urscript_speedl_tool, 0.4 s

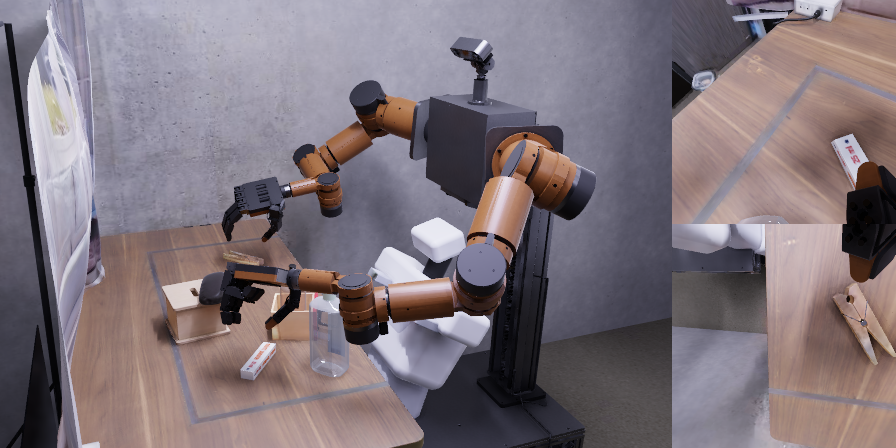R -279 783 2049, -2 97 23, 94 10 -33, 101, tips -93 -62 158, -141 -168 151, -116 -189 148, -38 -91 42, -19 -109 35. L -199 764 1400, -14 97 -22, -99 -16 -6, 69, tips -93 71 152, -116 141 154, -92 161 152, -37 91 42, -18 109 35. Camera 902, 0 34 94, 100 0 0

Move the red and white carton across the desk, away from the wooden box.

speedl(in_tool([0.000, 0.000, 0.000, 0.00, 0.00, 0.00]), a=5) # right
rq_move(85) # right
set_thumb([0.000, 0.000, 0.000]) # right
set_index([0.000, 0.000, 0.000]) # right
set_middle([0.000, 0.000, 0.000]) # right
set_ring([0.000, 0.000, 0.000]) # right
set_little([0.000, 0.000, 0.000]) # right
speedl(in_tool([-0.012, -0.014, 0.096, 0.00, 0.01, 0.00]), a=5) # left
rq_move(139) # left
set_thumb([0.000, 0.000, 0.000]) # left
set_index([0.000, 0.000, 0.000]) # left
set_middle([0.000, 0.000, 0.000]) # left
set_ring([0.000, 0.000, 0.000]) # left
set_little([0.000, 0.000, 0.000]) # left
